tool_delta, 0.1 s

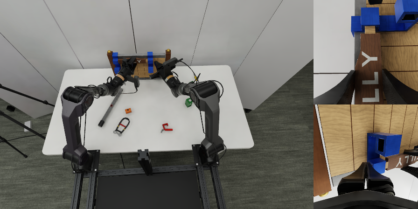R -5 741 670, -52 4 85, -86 1 -52, 0. L -133 730 673, 49 -1 87, 0 100 1, 38. Camera 936, 0 88 47, 100 0 0

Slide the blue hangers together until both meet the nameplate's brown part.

R482499507500494500500 L500500500500500500462
